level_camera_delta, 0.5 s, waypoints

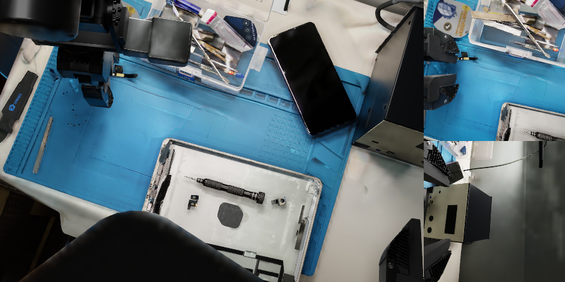R 265 627 32, 16 27 95, 99 -2 -16, 82. L -148 786 237, -1 100 0, -11 0 -99, 19. Camera 838, 0 98 18, 100 0 0

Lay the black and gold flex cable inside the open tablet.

L476512527500506500501
